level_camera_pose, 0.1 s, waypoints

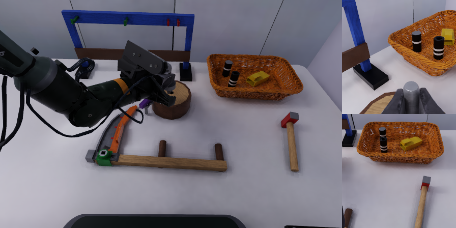R 281 165 129, 1 50 87, 100 -2 0, 100. L 2 292 377, 68 23 69, 71 -1 -70, 12. Camera 439, 2 76 65, 100 -3 0
R570541282501550587600498500100 L500573344568523569571499430012

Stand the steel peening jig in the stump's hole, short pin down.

L502576352568526568571500429000
